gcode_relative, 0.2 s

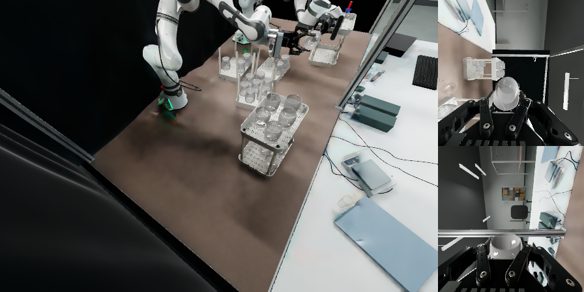R 696 -118 399, 99 13 -1, -1 0 -100, 68. L 690 -56 402, 2 -100 0, 0 0 100, 66. Camera 854 -1148 861, -37 44 -82, 83 56 -7

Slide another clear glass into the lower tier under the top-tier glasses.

T1 G91 G1 X-11.2 Y-9.1 Z-0.7 A-0.2 B0.1 C-0.3 S28.1
T2 G91 G1 X-2.3 Y13.5 Z-0.8 A0.3 B0.0 C0.0 S79.5
